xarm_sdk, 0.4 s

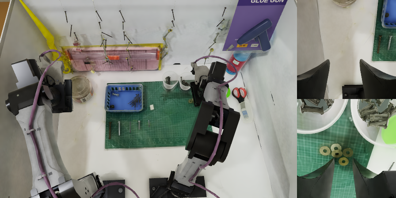R 341 -274 19, 36 6 -93, 17 -99 0, 31. L 269 236 207, 46 -1 -89, -1 -100 1, 51. Camera -26 -32 920, 40 -3 -92, -5 -100 1
right.set_servo_cartesian([340.5, -274.2, 18.6, 179.7, -21.3, 9.7])
right.set_gripper_position(300)
left.set_servo_cartesian([268.9, 235.7, 206.8, 179.4, -27.1, -0.1])
left.set_gripper_position(500)

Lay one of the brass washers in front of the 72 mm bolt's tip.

right.set_servo_cartesian([340.0, -274.2, 17.4, 179.9, -21.5, 9.7])
right.set_gripper_position(88)
left.set_servo_cartesian([268.9, 235.7, 206.9, 179.4, -27.1, -0.1])
left.set_gripper_position(502)
